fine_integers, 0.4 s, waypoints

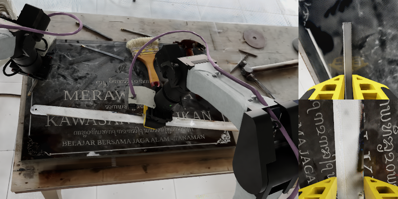R 348 -139 48, -5 27 -96, 100 -2 -6, 30. L 469 178 30, 31 -7 -95, -21 -98 0, 9. Camera 2 7 719, 51 -19 -84, -1 -98 22
34787,-13881,4770,-20751,-20257,-2243,2954,46853,17792,3006,30467,-3265,4929,865

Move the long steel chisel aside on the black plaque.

35566,-13599,7847,-20774,-20460,-3126,0,46418,18016,2770,30541,-3248,4658,0
